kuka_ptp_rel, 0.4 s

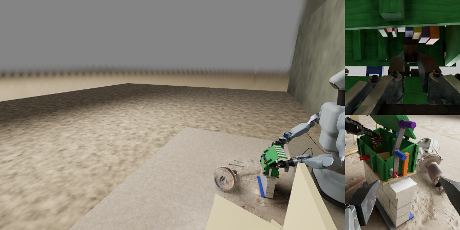R joints -63 32 -10 72 42 42 -44, 382 -229 332, 46 86 -22, 89 -44 13, 79. L joints 47 -52 52 -98 136 18 68, 430 117 299, 92 3 -38, -3 100 0, 16. Camera 602 1836 1219, 44 -86 -28, -89 -45 0

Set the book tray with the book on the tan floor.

R: GRIP(80.0)
L: PTP_REL {A1 -0.92, A2 -0.56, A3 -1.61, A4 -1.27, A5 -6.45, A6 -4.14, A7 0.22}
L: GRIP(0.0)
